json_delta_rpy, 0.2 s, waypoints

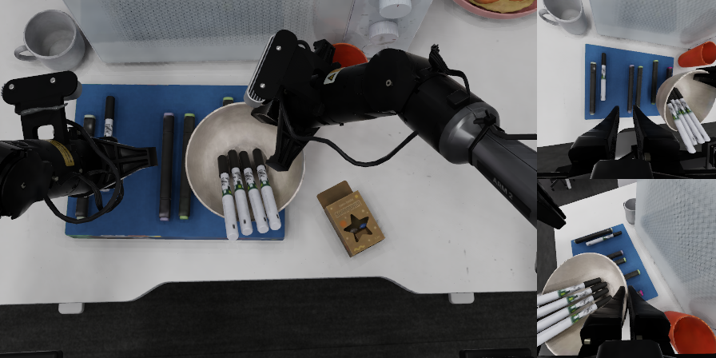R 338 -8 144, 17 60 -78, 92 -38 -8, 6. L 268 171 167, 28 -21 -94, 4 -97 23, 21. Camera 84 -9 856, 23 0 -97, -2 -100 0

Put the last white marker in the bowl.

{"right": {"position": {"x": 3.6, "y": 5.8, "z": 4.9}, "rotation": {"roll": 0.5, "pitch": -0.5, "yaw": 0.2}, "grip": 0.00}, "left": {"position": {"x": 12.4, "y": 21.1, "z": -29.8}, "rotation": {"roll": 6.2, "pitch": -5.5, "yaw": -1.3}}}
